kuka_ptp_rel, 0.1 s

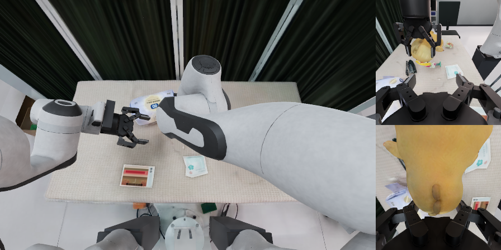R joints 7 6 20 -133 14 144 67, 471 21 173, 2 21 -98, -99 10 0, 72. L joints -20 1 32 -145 -65 107 100, 415 143 195, 2 -88 -48, -100 -2 1, 85. Camera 170 -2 831, 39 -1 -92, 1 -100 1

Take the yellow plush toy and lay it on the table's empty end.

R: PTP_REL {A1 0.77, A2 -0.26, A3 0.78, A4 0.23, A5 0.05, A6 -0.52, A7 -0.36}
R: GRIP(43.3)
L: PTP_REL {A1 0.83, A2 4.67, A3 -0.46, A4 1.99, A5 -2.81, A6 -4.64, A7 2.58}
